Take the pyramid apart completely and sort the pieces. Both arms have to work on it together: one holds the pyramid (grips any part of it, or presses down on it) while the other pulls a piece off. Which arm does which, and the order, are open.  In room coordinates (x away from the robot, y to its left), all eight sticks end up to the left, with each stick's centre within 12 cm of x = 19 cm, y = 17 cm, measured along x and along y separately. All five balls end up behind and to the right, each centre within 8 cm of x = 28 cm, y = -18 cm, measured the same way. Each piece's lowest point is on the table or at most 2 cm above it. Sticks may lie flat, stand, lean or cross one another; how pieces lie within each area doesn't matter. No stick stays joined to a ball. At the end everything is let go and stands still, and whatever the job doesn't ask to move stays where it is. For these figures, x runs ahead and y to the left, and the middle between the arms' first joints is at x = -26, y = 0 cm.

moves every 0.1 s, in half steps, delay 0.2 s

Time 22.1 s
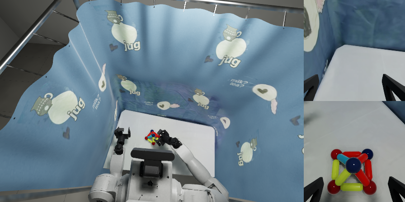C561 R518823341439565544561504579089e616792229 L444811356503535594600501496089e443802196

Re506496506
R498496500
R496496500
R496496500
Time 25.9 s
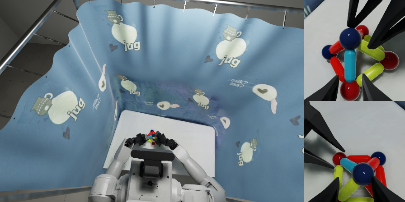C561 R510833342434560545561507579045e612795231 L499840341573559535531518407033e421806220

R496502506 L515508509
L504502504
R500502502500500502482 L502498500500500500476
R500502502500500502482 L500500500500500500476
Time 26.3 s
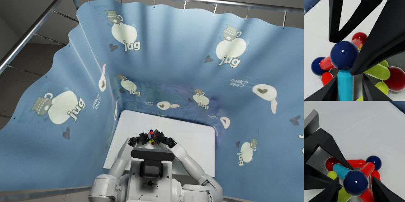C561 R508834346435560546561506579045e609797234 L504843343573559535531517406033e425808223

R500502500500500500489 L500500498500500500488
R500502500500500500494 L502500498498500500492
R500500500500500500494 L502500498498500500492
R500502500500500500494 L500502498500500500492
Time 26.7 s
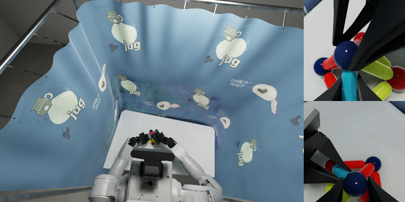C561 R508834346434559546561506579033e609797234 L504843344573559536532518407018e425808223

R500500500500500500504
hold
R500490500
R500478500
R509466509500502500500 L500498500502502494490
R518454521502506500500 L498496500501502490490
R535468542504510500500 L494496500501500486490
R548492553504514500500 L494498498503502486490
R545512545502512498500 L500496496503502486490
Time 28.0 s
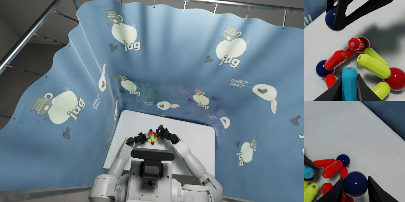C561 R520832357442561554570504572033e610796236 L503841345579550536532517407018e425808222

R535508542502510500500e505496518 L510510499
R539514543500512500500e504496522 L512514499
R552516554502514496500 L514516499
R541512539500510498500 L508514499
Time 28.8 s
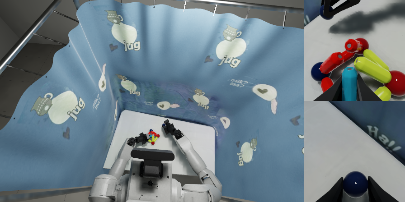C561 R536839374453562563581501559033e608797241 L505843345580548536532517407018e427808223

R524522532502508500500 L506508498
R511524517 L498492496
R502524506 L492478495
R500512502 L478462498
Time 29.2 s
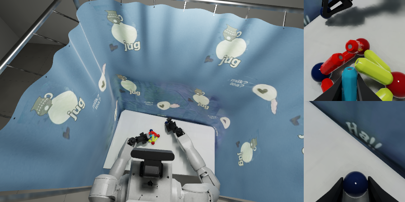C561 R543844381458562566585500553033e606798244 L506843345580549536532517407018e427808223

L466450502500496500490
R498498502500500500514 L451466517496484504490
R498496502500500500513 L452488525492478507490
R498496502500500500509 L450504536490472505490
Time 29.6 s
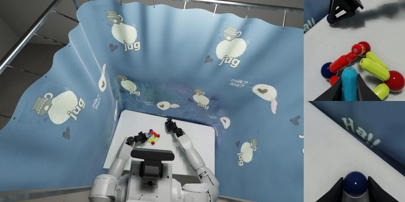C561 R544846381459562567585500553035e605798245 L501837346578550537534516407018e426808222

R498496500 L449512542488468505490
L464508531492476503490
R504484496 L462510531492478503490
R505470490 L453512539490472503490
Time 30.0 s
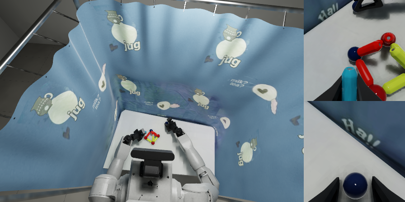C561 R544846382459562567585500553044e605798245 L491836353568556547550511414018e428808222

R503474488 L460510535490474503490
R511480485500494500500 L460508537490474503490
R508486477498488500500 L457506545490472503490
R509488479500490500500 L463502541494476500490
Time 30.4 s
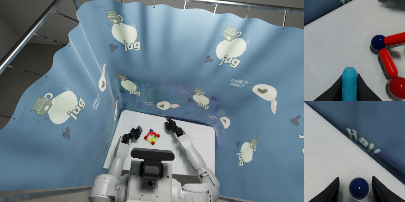C561 R542840381458561567584499554044e607797244 L482840358558562554564507424018e432809222

R502494478502484500500 L459504541492474501490
R492502468500476500500 L453508543488470501490
R496506472500480498500 L466506536492476501490
R504500476502476498500 L467500538496478500490
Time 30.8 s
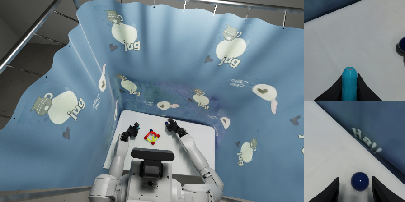C561 R542838377450560562578501562044e612794244 L473842366546566559577503436018e437810225

R496494470504466502500 L462506535492476501490
R498494466504460500500 L470504530492480501490
R501502464502462498500 L484498523496488500490e531502520
R497504462502462500500 L495496512e523502508
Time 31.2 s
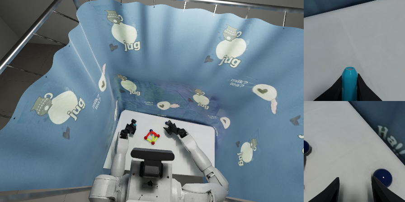C561 R538838369436559550563501578044e619789245 L465843372535570562586501450018e443811230

R495502464502460502500 L502498504
R496506466502460502500 L504500500
R496508468504462500500
R496508468504462502500
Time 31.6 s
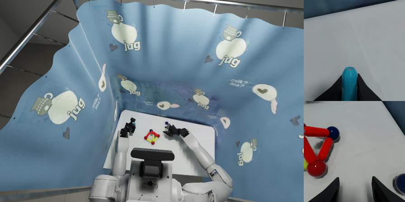C561 R535839360423557529537502593044e624785248 L463843374532571562588501453018e447811232

R494508466500464502500
R499506482500478500500
R499502490502484500500
R497504484502482502500
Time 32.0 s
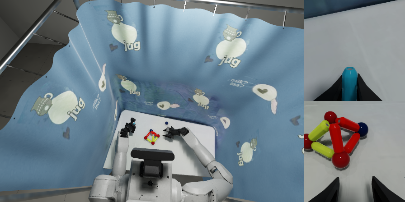C561 R533841352417556509512501599044e625783253 L463843374533571562588501453018e447811232

R497506482500482500500
R495506486500486500500
R496502494500490500500
R496500494500490502500
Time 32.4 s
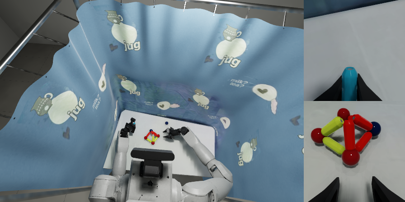C561 R533842349417556499500501600044e625782255 L463843374533571562588500453018e447811232

R495502490500488502500
R495506488500488500500 Le512500501
R495504492500492500500 Le512500499
R498500496
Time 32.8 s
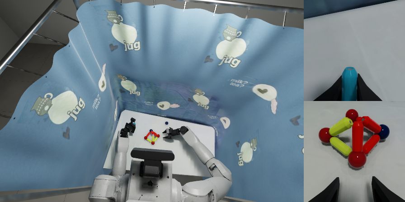C561 R532843347417555493492501600044e624782257 L464843374533571562588500453018e447811232

hold
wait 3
R495494508500494500500 L502506500
R489488515500490500500 L500512502
R473494518502492500500 L500524500
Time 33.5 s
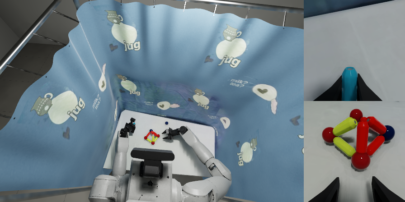C561 R532843346417555490488501599044e623783258 L463843374533571562588500453018e448811232

R461504513 L498532500
R452520499 L500526500
R447530492 L498516498
R461526489 L498506500500500500514
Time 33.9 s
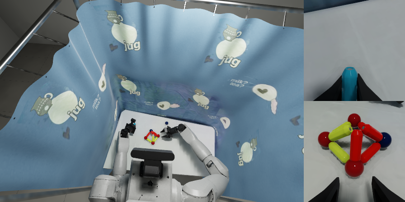C561 R527842349417555487484500599044e620784262 L464848374533571562588500453018e448811232

R475514492 L498502500500500500514
R492508499 L498500500500500500512
R500504502
R502504502500500500482 L498494502
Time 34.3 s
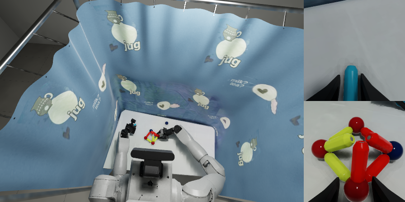C561 R520846347417554485483500598044e616787263 L464849374533571562588500453029e449811232

R500502500500500500482 L500488504
R500502500500500500490 L506468506502502500500
R502502500500500498494 L513448507502504500500
R502500500498500504494 L528436496502514498500
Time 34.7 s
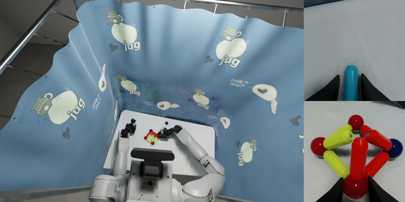C561 R520847347417554486483500599033e616787263 L464849374533571562588500453030e448811232

R502498500499500510494 L537436485504522498500
R502498502499500508504 L519462487502516500500
R498498498497500516500 L521474481502518500500
R496494496496500524500 L538472469502526498500
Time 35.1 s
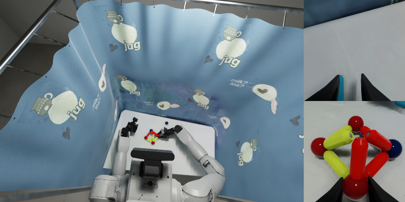C561 R521847347416552486483500599033e615787263 L470837373541569559583499444030e444811233

R496496498494500525500 L542472469502526498500e478498496
R496498496495500518500 L544474469504528498500e482498497
R494494498497500518500 L549488462502532498500
R494494498497500512500 L542498467500526498500
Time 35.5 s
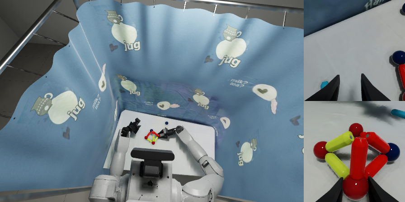C561 R521846347410540484483500598033e613789262 L477831369551568553573499431030e438811233

R494496498498500506500 L536502469500524498500
R494498498 L540500467502530498500e480498503
R494496500 L538502469502526498500
R494496498 L540502471502524498500
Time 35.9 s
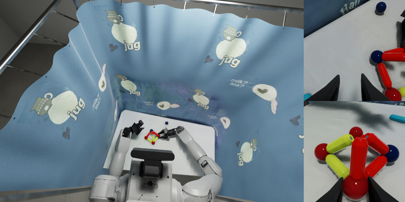C561 R521846347408535484483501599033e612790262 L487829362562566542558498418030e435811233

R496496500 L548504467500530498500
R496498500 L540502469500526498500
L529498480500520498500
L525500482500518498500
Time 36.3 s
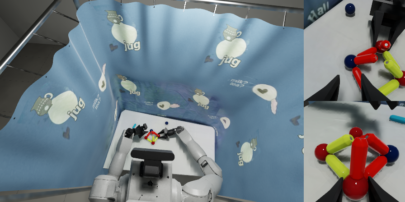C561 R521846347407534484483500599033e612790262 L497830354571564529540497408030e432810234

L531500480500522498500
L527500482500518498500
L517500489500512498500
L513500491500510498500
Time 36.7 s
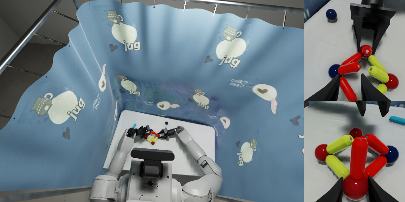C561 R520846347407534484483500599033e612790262 L503830350575563519527497404030e430810237

L513500491500510500500
L513500491500510500500
L512498493500508498500
L508500495500506498500
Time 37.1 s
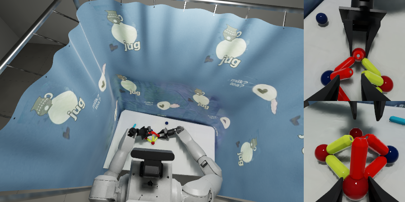C561 R520846347407534484483500599033e612790262 L506830348577562514520496402030e429810238

L508500493
L508500493500506500500
L504500496
hold
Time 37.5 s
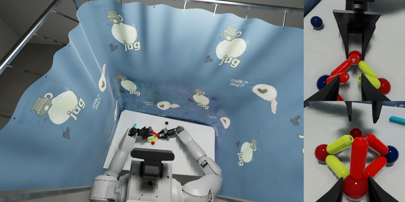C561 R520846347407534484483500599033e612790262 L508830346578562511516496401030e429810239

hold
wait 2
L506498502499506508505
L512496505497512516505
L527504510499516520500
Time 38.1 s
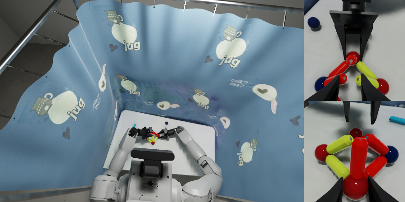C561 R520846347407534484483500599033e612790262 L509830346578562509514496401031e428810241

L535512518501516520500
L537528513501510512500
L539534507
L523526506
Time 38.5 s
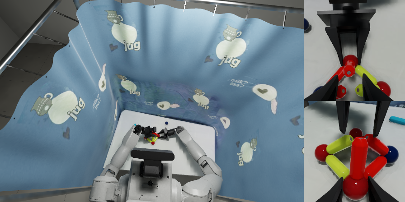C561 R520846347407534484483500599033e612790262 L515832346570571500504496400034e427809250

L518520497
L510506495
L504502500
L502500500502498502475
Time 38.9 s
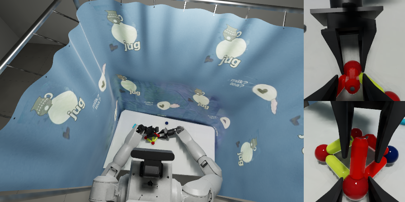C561 R520846347407534484483500599033e612790262 L519837348570572499503496400034e430809253

L502500500502498502475
L502500498500500500486
L502502498500500500493
L502502498500500500493
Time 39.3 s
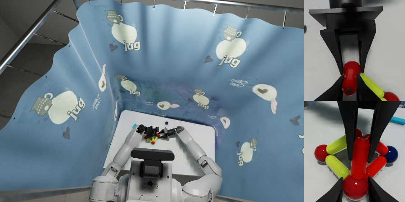C561 R521845347407534484483500599033e612790262 L519837348569572500503496400017e430809253

L502500498500500500493
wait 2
L498496500
L496490500
L492480501
L486468501
L482458503
R504504500 L482454503
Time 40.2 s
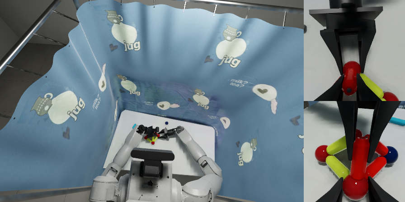C561 R520845347407533484483500598033e612790262 L518836347569573500504496400017e430809252

R504504500 L477454510500494496490
L469458516502488496490
L458458523502476496490
L452460523502470494490
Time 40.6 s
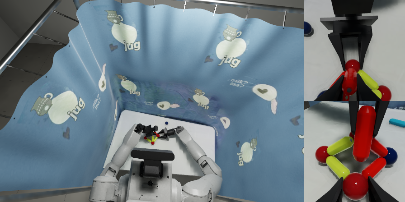C561 R520845347407533483482500598033e611790262 L515828349570571502507497400017e428809252

L447474522501466492490
L446480526501462490490
L448492526501462490490
L450502526503462490490e562508440
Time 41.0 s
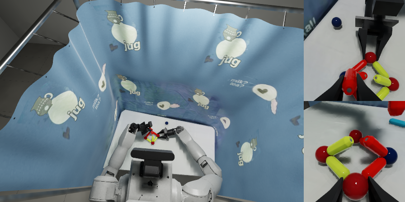C561 R520845347407533484483500598033e611790262 L503820356570569521529499404017e429810246

L450522526503464490490e572506441
L456534525503464490490
L479526510501478492490
L475530512502478494490
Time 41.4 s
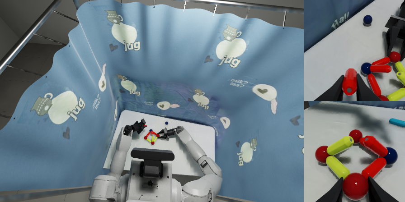C561 R520845347407533484483500598033e611790262 L490821364565563543555501416017e438811236

L463536523504472494490
L460532523504474496490
L477534512502480494490
L483528511504482494490
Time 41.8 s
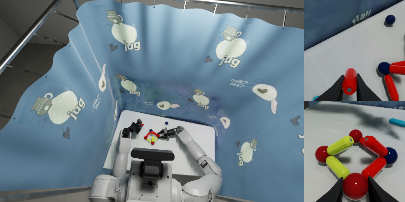C561 R520845347407533484483500598033e611790262 L482827368557560556570501428017e448811230

L473524516504480496490e507498489
L479520514502486496490e489500493
L484520507500492498490
L480518507502492500490
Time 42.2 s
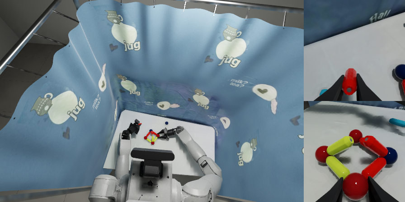C561 R520845347407533484483500598033e611790262 L478832371551556565579500439017e454810227

L486514507502492500490
L494512504502494498490e482500495
L496510504502494498490e474500498
L492512503500496500490
